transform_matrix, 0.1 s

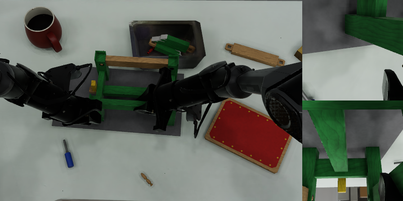R 343 54 88, 6 69 -72, -100 8 -1, 14. L 308 162 95, 7 -49 -87, -3 -87 49, 19. Camera -23 23 955, 40 1 -92, 2 -100 0
right matrix: -0.048 -0.997 0.060 0.343 -0.723 0.077 0.686 0.054 -0.689 -0.011 -0.725 0.088; gripper: 0.014
left matrix: 0.997 -0.031 0.072 0.308 0.008 -0.870 -0.494 0.162 0.078 0.493 -0.867 0.095; gripper: 0.019

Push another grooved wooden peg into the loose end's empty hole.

right matrix: -0.054 -0.997 0.051 0.338 -0.728 0.074 0.681 0.054 -0.683 0.000 -0.730 0.085; gripper: 0.000
left matrix: 0.989 -0.029 0.148 0.300 0.049 -0.865 -0.498 0.159 0.143 0.500 -0.854 0.091; gripper: 0.020
